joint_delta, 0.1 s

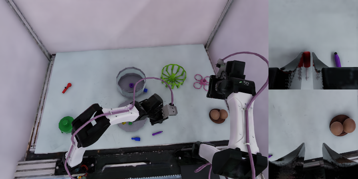R joints -17 69 71 -62 -3 -4, 251 -384 215, 49 -12 -86, -23 -97 0, 28. L joints -60 122 78 -8 21 21, 205 -155 28, -2 -70 -72, -100 0 4, 12. Camera -91 5 923, 49 -2 -87, -7 -100 -1

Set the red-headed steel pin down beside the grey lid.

R500500500500500500501 L502508495523512492488
